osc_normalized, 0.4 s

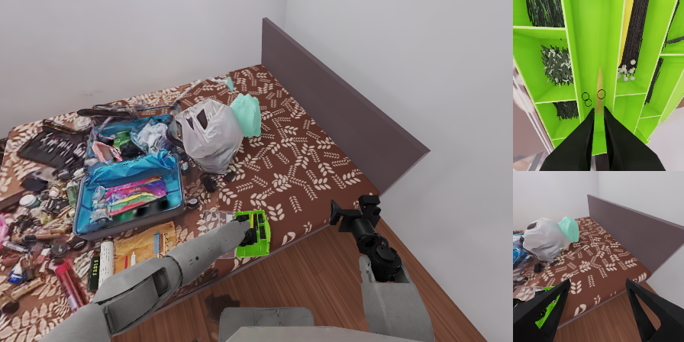R 449 -232 430, 93 2 -37, 1 -100 -4, 89. L 442 92 22, 2 -15 -99, 8 -98 15, 14. Base. Camera 158 60 1038, 56 0 -83, 0 -100 0

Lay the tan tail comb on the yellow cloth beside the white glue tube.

[0.000, 0.000, 0.000, 0.000, 0.000, 0.000, -0.98, -0.009, -0.003, -0.045, 0.008, 0.009, -0.021, 0.69, 0.000, 0.000, 0.000]
